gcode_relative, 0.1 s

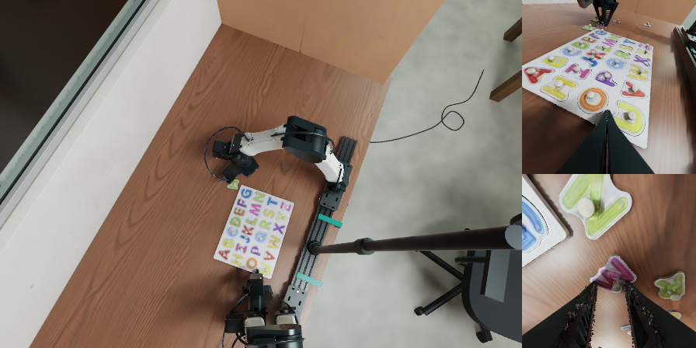R 355 -187 16, -1 -2 -100, 92 -40 0, 37. L 155 165 19, 34 -81 -47, -89 -44 13, 0. Camera 166 119 1115, 11 -27 -96, -92 -39 0

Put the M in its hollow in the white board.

T1 G91 G1 X-0.5 Y0.2 Z0.0 A0.0 B0.0 C0.0 S37.2
